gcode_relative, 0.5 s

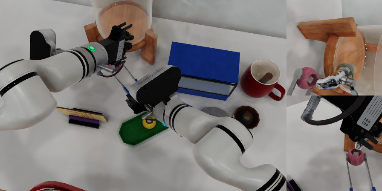R 398 20 93, 50 49 -71, 70 -71 0, 39. L 487 57 182, 70 -33 -63, 63 -12 77, 17. Camera 115 -27 754, 39 5 -92, 12 -99 0

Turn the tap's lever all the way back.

T1 G91 G1 X0.0 Y0.0 Z0.0 A0.0 B0.0 C0.0 S33.3
T2 G91 G1 X-19.7 Y8.0 Z7.8 A-0.1 B-0.3 C0.5 S23.3
